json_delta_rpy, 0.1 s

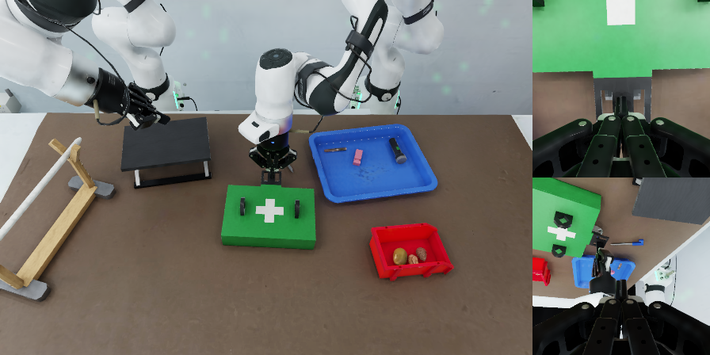R 464 -239 299, -24 61 -75, -94 -34 2, 0. L 438 6 67, 12 -1 -99, -9 -100 0, 0. Camera 1034 -25 847, -60 1 -80, 1 100 1

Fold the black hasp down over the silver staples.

{"left": {"position": {"x": -0.9, "y": -0.2, "z": -1.3}, "rotation": {"roll": 0.0, "pitch": -0.2, "yaw": -0.2}}}
